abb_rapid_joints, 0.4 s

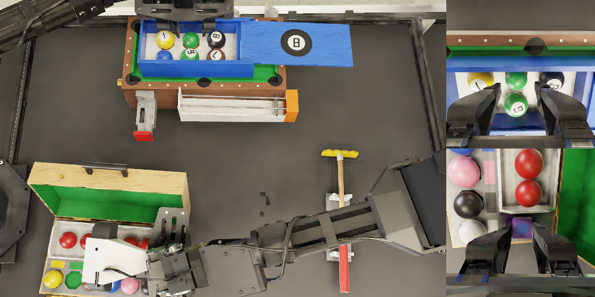R joints 13 44 -29 -14 69 20, -81 97 61, 19 21 -96, 98 -7 18, 21. L joints 30 25 -22 9 81 -59, 286 54 171, 18 -2 -98, -2 -100 2, 39. Camera -144 -2 782, 33 0 -95, -1 -100 -1
T_ROB_R: MoveAbsJ [13.4,43.6,-29.2,-14.5,68.8,20.2], vmax, fine, tool0;
T_ROB_R: g_MoveTo 20.9;
T_ROB_L: MoveAbsJ [29.9,24.6,-21.7,9.3,80.9,-58.8], vmax, fine, tool0;
T_ROB_L: g_MoveTo 38.9;

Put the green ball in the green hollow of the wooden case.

T_ROB_R: MoveAbsJ [13.9,43.6,-29.4,-14.2,68.9,20.5], vmax, fine, tool0;
T_ROB_R: g_MoveTo 0.0;
T_ROB_L: MoveAbsJ [30.0,25.2,-18.2,9.4,77.5,-59.2], vmax, fine, tool0;
T_ROB_L: g_MoveTo 38.1;
